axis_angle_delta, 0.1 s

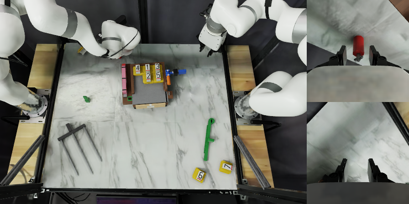R 226 -304 174, 0 0 -100, -63 -78 0, 35. L 298 127 44, 36 34 -87, -68 73 0, 45. Camera -317 -66 991, 33 1 -94, 1 -100 0

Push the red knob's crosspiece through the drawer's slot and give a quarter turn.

right position: 0.0 0.0 0.0; rotation: -0.14 -0.79 0.60 0.1; gripper: 3.6
left position: 0.3 0.5 -1.0; rotation: 0.84 0.48 0.24 0.3; gripper: 4.1
